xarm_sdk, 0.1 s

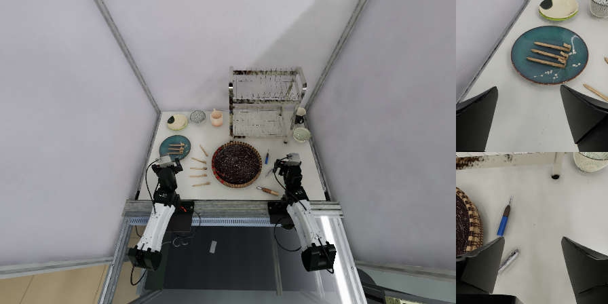R 239 -306 101, 95 -6 -31, -8 -100 -3, 82. L 225 361 132, 91 38 -19, 37 -93 -8, 88. Camera -190 -4 979, 50 2 -87, 1 -100 -2
right.set_servo_cartesian([238.9, -306.5, 101.5, -174.3, -71.8, -9.8])
right.set_gripper_position(787)
left.set_servo_cartesian([225.4, 361.0, 132.0, -157.5, -78.3, -0.4])
left.set_gripper_position(841)

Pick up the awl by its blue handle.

right.set_servo_cartesian([257.5, -296.4, 117.8, -169.8, -63.7, -16.5])
right.set_gripper_position(687)
left.set_servo_cartesian([236.4, 346.8, 152.3, -173.8, -70.8, 3.9])
left.set_gripper_position(759)
